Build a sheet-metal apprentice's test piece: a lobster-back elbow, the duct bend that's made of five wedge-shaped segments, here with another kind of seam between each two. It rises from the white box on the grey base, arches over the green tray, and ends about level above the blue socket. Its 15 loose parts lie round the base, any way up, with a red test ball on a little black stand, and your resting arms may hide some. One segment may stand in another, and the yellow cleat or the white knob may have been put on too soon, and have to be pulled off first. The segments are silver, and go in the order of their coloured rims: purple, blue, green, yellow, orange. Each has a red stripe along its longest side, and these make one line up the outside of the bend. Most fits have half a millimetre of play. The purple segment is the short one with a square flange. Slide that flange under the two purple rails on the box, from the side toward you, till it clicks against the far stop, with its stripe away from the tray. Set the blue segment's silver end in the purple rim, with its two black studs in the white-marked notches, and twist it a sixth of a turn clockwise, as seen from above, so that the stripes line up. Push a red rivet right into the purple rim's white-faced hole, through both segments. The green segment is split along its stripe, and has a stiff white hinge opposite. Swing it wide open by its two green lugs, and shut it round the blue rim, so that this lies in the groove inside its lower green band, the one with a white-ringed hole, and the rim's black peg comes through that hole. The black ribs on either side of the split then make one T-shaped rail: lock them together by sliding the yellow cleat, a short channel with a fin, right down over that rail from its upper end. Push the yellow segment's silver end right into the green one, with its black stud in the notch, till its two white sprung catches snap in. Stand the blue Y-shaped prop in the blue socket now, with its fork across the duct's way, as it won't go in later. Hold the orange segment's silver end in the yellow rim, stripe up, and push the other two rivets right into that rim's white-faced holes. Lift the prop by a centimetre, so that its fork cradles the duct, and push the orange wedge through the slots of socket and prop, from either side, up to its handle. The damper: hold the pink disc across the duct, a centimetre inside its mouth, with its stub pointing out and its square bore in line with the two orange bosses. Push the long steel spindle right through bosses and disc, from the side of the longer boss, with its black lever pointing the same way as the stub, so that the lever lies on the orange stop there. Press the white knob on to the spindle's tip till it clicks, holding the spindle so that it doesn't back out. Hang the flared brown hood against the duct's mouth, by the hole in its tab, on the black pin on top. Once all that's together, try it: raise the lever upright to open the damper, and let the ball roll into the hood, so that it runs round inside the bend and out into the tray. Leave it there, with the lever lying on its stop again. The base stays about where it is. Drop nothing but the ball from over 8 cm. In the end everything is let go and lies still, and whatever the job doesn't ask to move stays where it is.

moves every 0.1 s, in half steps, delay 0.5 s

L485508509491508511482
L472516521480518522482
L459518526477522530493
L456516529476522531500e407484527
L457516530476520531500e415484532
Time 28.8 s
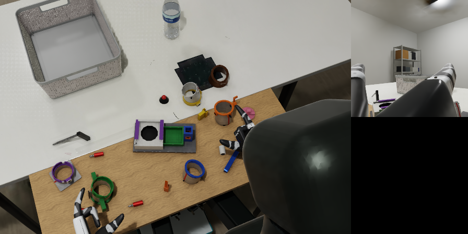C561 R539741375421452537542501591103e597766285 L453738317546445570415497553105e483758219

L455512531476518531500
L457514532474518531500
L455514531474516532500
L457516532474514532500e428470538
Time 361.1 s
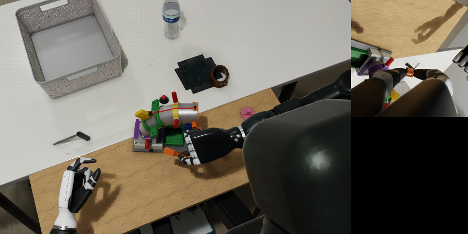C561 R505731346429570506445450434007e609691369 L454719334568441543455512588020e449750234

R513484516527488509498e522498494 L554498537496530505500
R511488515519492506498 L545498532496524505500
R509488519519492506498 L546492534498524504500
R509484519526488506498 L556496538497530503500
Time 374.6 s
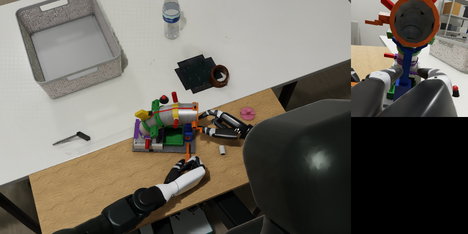C561 R519753381400496500500485599020e624736343 L509770357504557582600502494013e436730283

R483502499e484518491
R484502498502502501500
R484508496
R484508496
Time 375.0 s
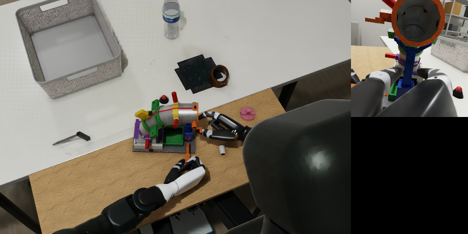C561 R516754380400496499500486599020e622738342 L509770357504557582600502494013e436730283

R484506498
R486504498
R490502498
R496502500
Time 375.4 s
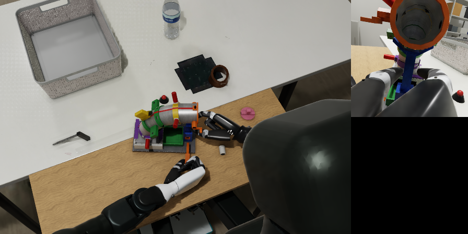C561 R513754380400496499500484599020e619740342 L509770357504557582600502494013e436730283

hold
hold
hold
hold
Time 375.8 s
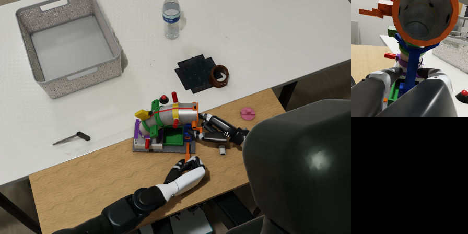C561 R511756379400496499500485599020e617741341 L509770357504557582600502494013e436730283

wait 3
R500498500500500500474
R500498500500500500474
R498498499500500500491
R500500500500500500491
R500500500500500500491
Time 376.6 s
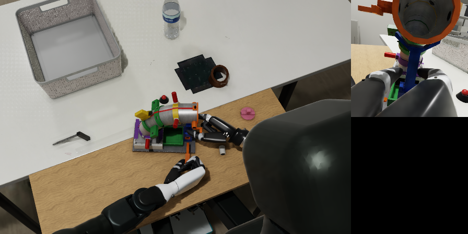C561 R511756379400497500500484599020e617741341 L509770357504557582600502494013e436730283

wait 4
R502494501
R501490503
R503488503
R502486501
R500482500
R500480500
R500482500
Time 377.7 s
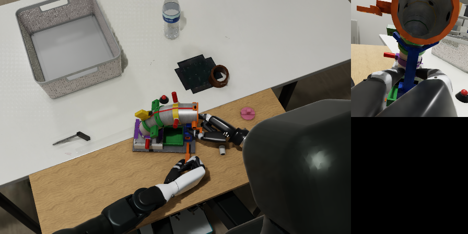C561 R511756379400497500501484599014e617741341 L509770357504557582600502494013e436730283

R500486500
R500488500
R500488500
R498490499
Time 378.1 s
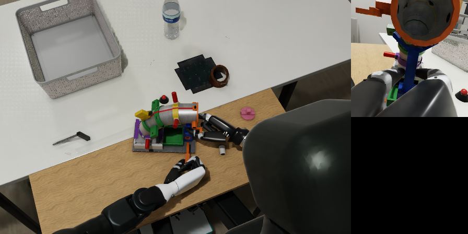C561 R511755379400498500500484599014e617741342 L509770357504557582600502494013e436730283

R498494499
R498496499
hold
hold
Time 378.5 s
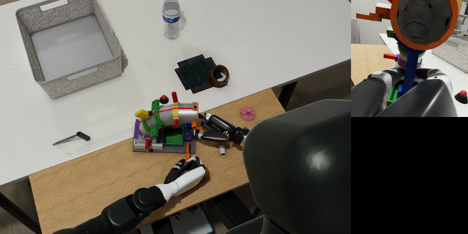C561 R511754379400498500500484599014e617740342 L509770357504557582600502494013e436730283

L500500506
L499500513497498501493
L500498511
L500498511496498500493
L498500514493498501493
L497498512
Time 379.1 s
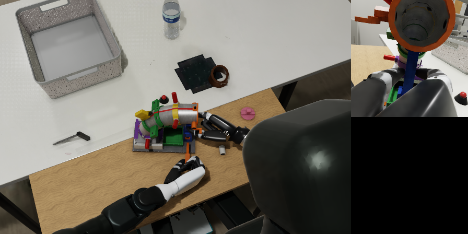C561 R511754379400498500500484599014e618740342 L509770358504557582600502494013e436730283

L499496508
hold
hold
hold
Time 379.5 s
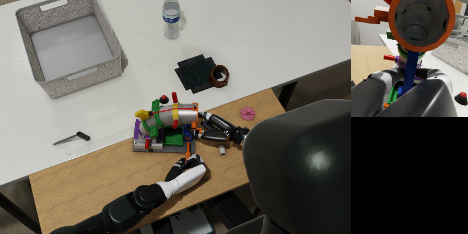C561 R511754379400498500500484599014e618740342 L510770359503559581600502494013e437729285

hold
hold
hold
hold
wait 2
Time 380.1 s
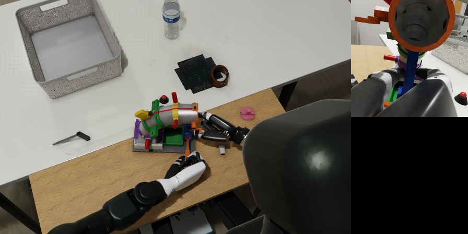C561 R511754379400498500500484599014e618740342 L509770360503560580600502495013e437729286

L498500504
L500500506
L500500506
L501498507
L501500507
L501498507
L500500506
L500500506e499488513
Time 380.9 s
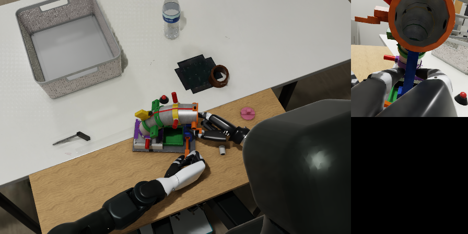C561 R511754379400498500500484599014e618740342 L509770361502560580600503495013e437729286

L498500504e497488512
L498498504
hold
hold
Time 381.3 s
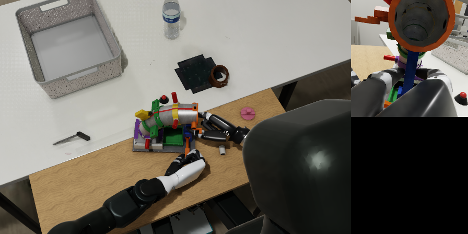C561 R511754379400497500500484599014e618740342 L509771362502560580600503495013e438728288

hold
hold
L500498504
L500498511
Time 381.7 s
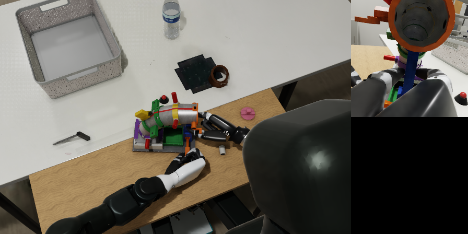C561 R511754379400497500500484599014e618740342 L509770363503560580600503495013e438727289

L501498513
L500500515
L499500517
L498500514
L498500514
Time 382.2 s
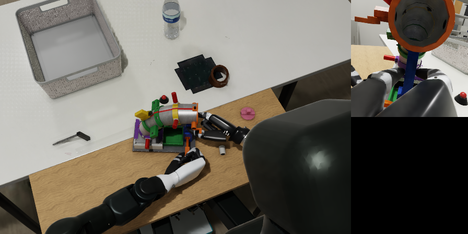C561 R511754379400497500500484599014e618740342 L509770364503560580600502495013e438727289

L500500515
L500498515
L500498515
L499498519
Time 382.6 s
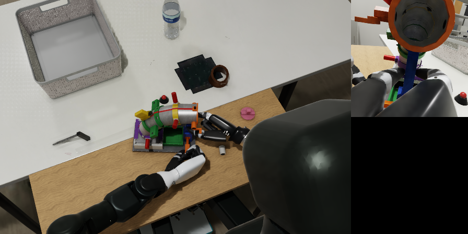C561 R511754379400497500500484599014e618740342 L509770366502560580600503495013e439727291

L500500500
L500500500
hold
hold
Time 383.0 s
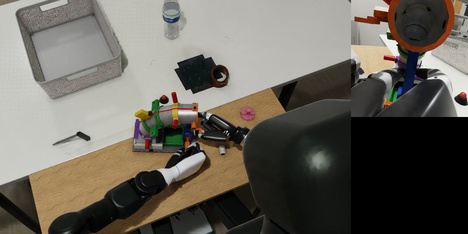C561 R511754379400497500500484599014e618740342 L509771368503560580600503494013e440726292

hold
L503498503
L503496508
L503496510
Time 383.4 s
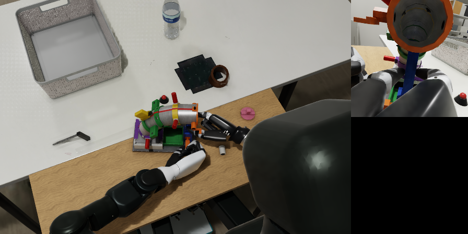C561 R511753379400497500500484599014e618740342 L510771369502560580600503495013e440726293

L501498509
L500498511
L500498511
L500498511
L500500511
L499498508
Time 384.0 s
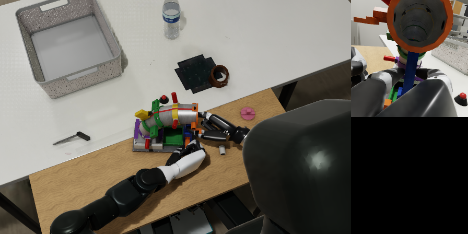C561 R511753379400497500500484599014e618740342 L510771370502560580600503495013e440726293

L500498504
hold
hold
hold
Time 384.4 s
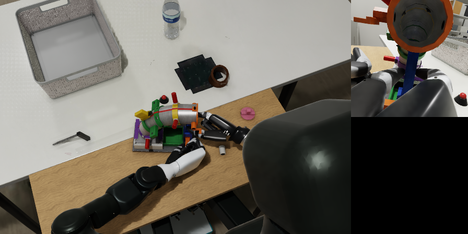C561 R511753379400497500500484599014e618740342 L510771371502560580600503495013e441726294

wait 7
L500498504
hold
hold
hold
hold
L501500503
L499500502
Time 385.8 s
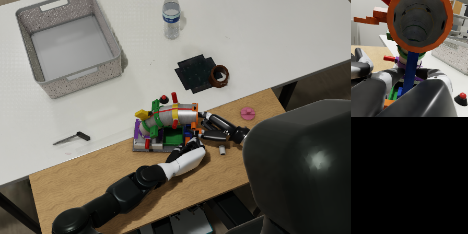C561 R511753379400497500500484599014e618740342 L510771372503561580600503494013e441726294

L500500500
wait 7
R500500500500500500519 L500500500500500500521
R500500500500500500519 L500500500500500500521
R500500500500500500514 L500500500500500500515
R500500500500500500506 L501502498500502500505
R500500500500500500505 L499502497
L499504497
hold
hold
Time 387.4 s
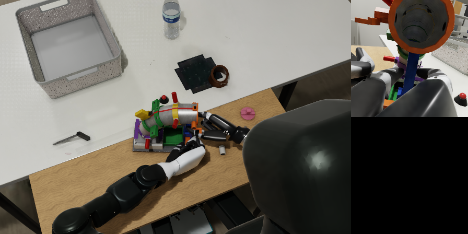C561 R511753379400497500500484599018e618740342 L510770372503560580600502495019e441726294

hold
hold
hold
R532498502 L499492471
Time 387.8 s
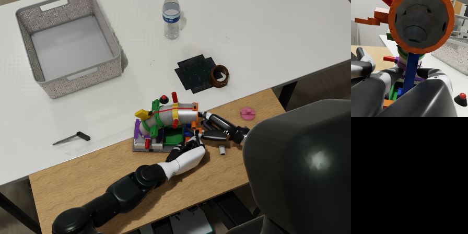C561 R511753379400497500500484599019e618740342 L510770372503560580600502495019e441726294

R560496505502498496500 L498486443
R568496508 L496488436
R567512517509492484500 L470486447497492501500
R559514520516486476500 L448476459497484501500
R541510521512490481500e527472507 L455480473500488500500
R538506524512494481500e524474505 L449480488502482501500
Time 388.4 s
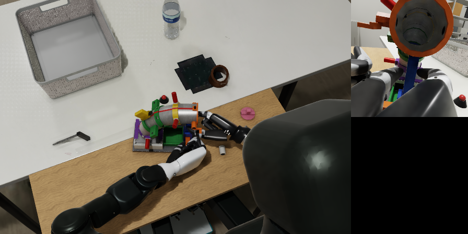C561 R512752380400496499500483599019e619739342 L511768370504559581600501494019e440726293

R539510520512492477500 L437478496503472499500e475484472
R537514515512492477500 L441478495501474498500
R545506527512494475500 L436480498501472498500
R550512527511494468500 L430480502501466498500
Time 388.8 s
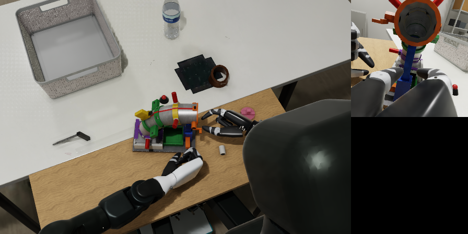C561 R523753382400505493492478597019e628733343 L505764360500560580600502499019e434724286

R540510523511496474500 L448486500501474498500
R543506526509498473500e521464507 L448488500501474498500
R550512525507498466500 L436486504501466498500
R537508520505500476500 L454490503500474500500e493490497
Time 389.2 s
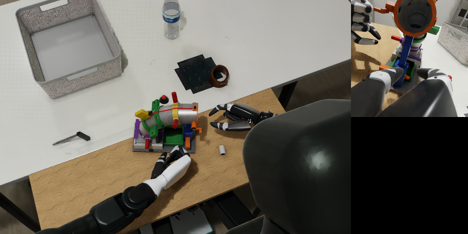C561 R530754385403520488483472595019e632726345 L493760360485558580598500518019e429722281

R540500525506504474500 L456492501499474497500e495490502
R548512524503504467500 L446488506499468497500
R553510524501506461500 L435482512499462497500
R560504533501510461500 L436484515500460496500
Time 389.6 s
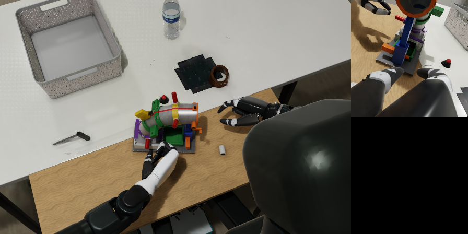C561 R537757388408537487476472593019e636720347 L484757361472558577594499535019e427721277

R557504530498512462500 L440488514500460496500
R554504531495514464500 L442492515497460497500
R552504530494516467500 L446496517495462496500
R551502529491520470500 L449496520495462496500
